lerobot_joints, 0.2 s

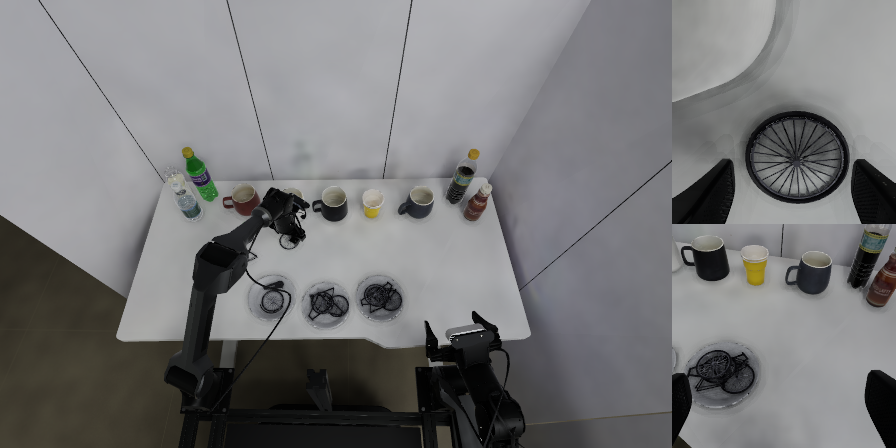R joints 2 -1 -30 2 63 -9, 102 -285 273, 88 12 -47, 17 -98 8, 100. L joints -23 135 -108 4 63 9, 449 127 30, 5 1 -100, -57 -82 -4, 66. Camera -122 -43 1077, 51 1 -86, 1 -100 -1
{"right_j1.pos": 2.3, "right_j2.pos": -1.0, "right_j3.pos": -29.8, "right_j4.pos": 2.4, "right_j5.pos": 63.4, "right_j6.pos": -8.6, "right_grip.pos": 100, "left_j1.pos": -22.6, "left_j2.pos": 135.3, "left_j3.pos": -108.1, "left_j4.pos": 3.9, "left_j5.pos": 63.0, "left_j6.pos": 8.9, "left_grip.pos": 66}

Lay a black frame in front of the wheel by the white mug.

{"right_j1.pos": 2.3, "right_j2.pos": -1.0, "right_j3.pos": -29.8, "right_j4.pos": 2.4, "right_j5.pos": 63.4, "right_j6.pos": -8.6, "right_grip.pos": 100, "left_j1.pos": -26.5, "left_j2.pos": 127.5, "left_j3.pos": -98.2, "left_j4.pos": 3.4, "left_j5.pos": 62.0, "left_j6.pos": 3.2, "left_grip.pos": 24}
